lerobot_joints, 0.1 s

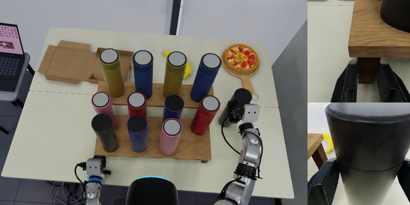R joints -40 -46 -12 25 33 28 22, 433 -310 178, 98 9 -20, 9 -100 -2, 63. L joints 20 8 13 -25 -9 14 -12, 256 212 26, 96 0 -28, 0 -100 0, 20. Camera -10 11 1029, 45 0 -89, 4 -100 2
{"right_j1.pos": -39.6, "right_j2.pos": -45.8, "right_j3.pos": -11.8, "right_j4.pos": 25.0, "right_j5.pos": 33.0, "right_j6.pos": 27.6, "right_j7.pos": 22.1, "right_grip.pos": 77, "left_j1.pos": 20.0, "left_j2.pos": 8.0, "left_j3.pos": 12.6, "left_j4.pos": -24.7, "left_j5.pos": -8.8, "left_j6.pos": 13.8, "left_j7.pos": -12.5, "left_grip.pos": 24}

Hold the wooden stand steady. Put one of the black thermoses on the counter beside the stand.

{"right_j1.pos": -40.5, "right_j2.pos": -44.3, "right_j3.pos": -10.5, "right_j4.pos": 27.7, "right_j5.pos": 31.1, "right_j6.pos": 24.1, "right_j7.pos": 22.3, "right_grip.pos": 27, "left_j1.pos": 20.0, "left_j2.pos": 8.0, "left_j3.pos": 12.6, "left_j4.pos": -24.7, "left_j5.pos": -8.8, "left_j6.pos": 13.8, "left_j7.pos": -12.5, "left_grip.pos": 0}
